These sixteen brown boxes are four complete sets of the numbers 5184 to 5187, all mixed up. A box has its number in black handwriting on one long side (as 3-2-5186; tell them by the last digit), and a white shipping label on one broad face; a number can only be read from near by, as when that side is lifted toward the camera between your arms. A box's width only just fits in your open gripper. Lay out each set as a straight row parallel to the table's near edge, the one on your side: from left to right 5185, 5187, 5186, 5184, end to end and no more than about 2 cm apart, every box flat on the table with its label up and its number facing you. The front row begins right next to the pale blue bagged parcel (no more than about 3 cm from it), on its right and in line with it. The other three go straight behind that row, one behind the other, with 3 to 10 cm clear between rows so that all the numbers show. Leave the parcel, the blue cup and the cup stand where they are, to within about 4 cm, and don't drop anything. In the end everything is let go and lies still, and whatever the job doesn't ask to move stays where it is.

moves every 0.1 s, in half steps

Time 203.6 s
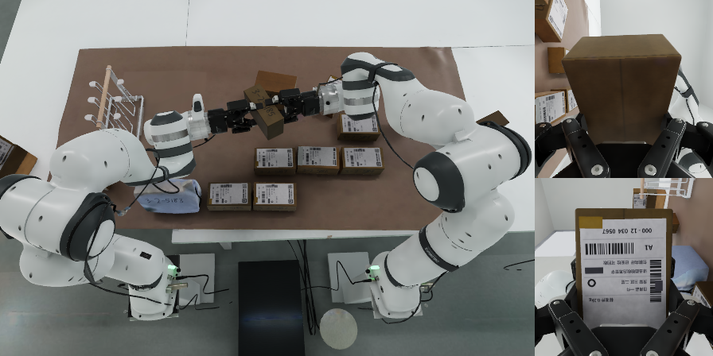C568 R494722391402501481501600499085e597652314 L497722391598501519501400499079e402647289

hold
hold
hold
hold
hold
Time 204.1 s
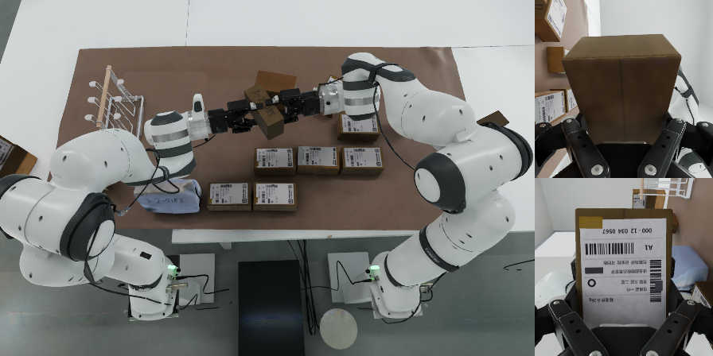C568 R494722391402501481501600499085e597652313 L497722390598501519501400498079e402647289

hold
hold
L498502502502500500514
L498502502502500500509
L490502500500500500509
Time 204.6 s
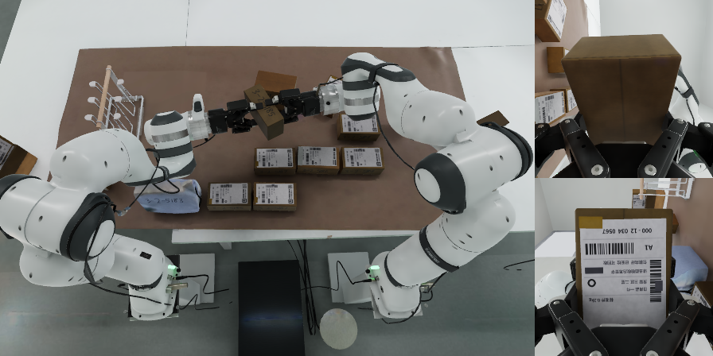C568 R493722391402502481502600499085e597652313 L497722391598501519501400498085e402647289

L482502498500500500507
R512498504 L468502492
R522498508 L458500487500502502500
R528502512504500498490 L440496481500504508500
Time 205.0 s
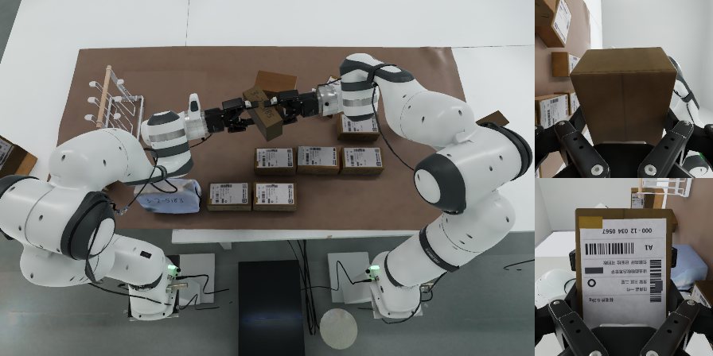C568 R493723390402502481503600499085e597652313 L494723393598502521502400498088e402647288

R532504516508500496490 L428490475498506512500
R528508520518500492490 L416482473496506522500
R522512522528500488490 L412474471492504528500
R504520524538498482490 L410470475488502538500
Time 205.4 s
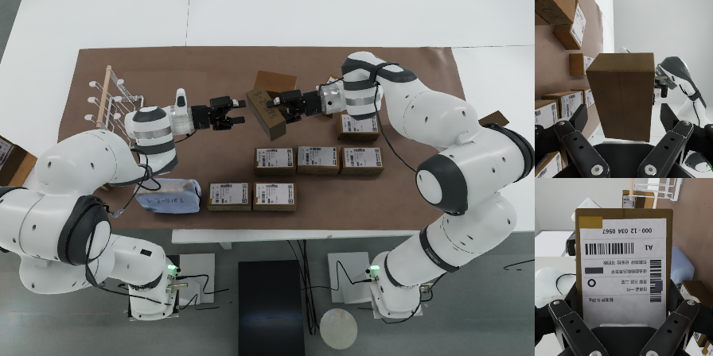C568 R496725392402509482508600505085e597651312 L482724393597513519513401499088e400647283

R488526526546496479490 L412468477489500546500
R472530526550492477490 L412468481489500550500
R462532526552488475490 L414466489489500552500
R460534528552486475490 L416468495489500552500
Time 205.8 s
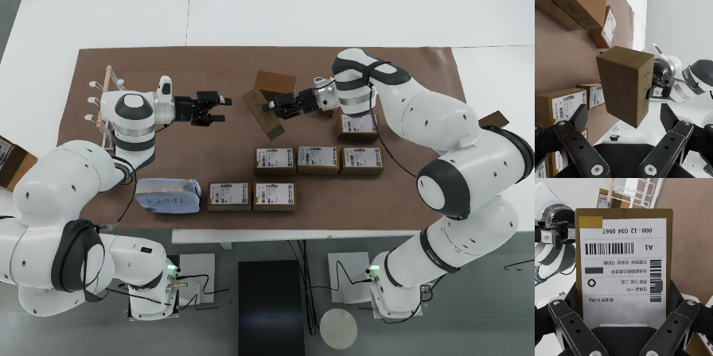C568 R493729394405526484521594527085e597651310 L469721392591537517537407504088e399647272

R460536530552486475490 L416472499487498554500
R460538532552482475490 L418476503487498554500
R458542535550480475490 L418476503489496554500
R456544537548478473490 L418476503489498554500
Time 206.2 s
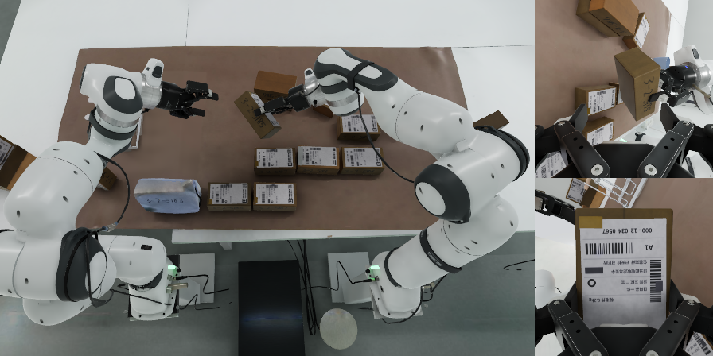C568 R488733396411544487532580550085e594651309 L457718395577561515561421508088e400648268

R454548541548478473490 L418476499487498554500
R453554543546476473490 L416476497485498554500
R451556543544472473490 L416476497485498554500
R451558543542470473490 L414478499485498554500
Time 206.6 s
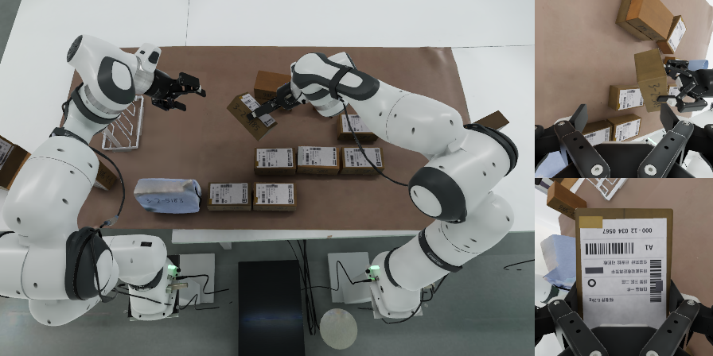C568 R483738398420560490537561570085e591652310 L445715396558581512580441511088e403648268

R451558545540470472490 L414478501485498554500
R449560545538468472490 L412480505485498556500
R449560545536468472490 L412482511485496556500
R449560545534468470490 L412482513485496554500
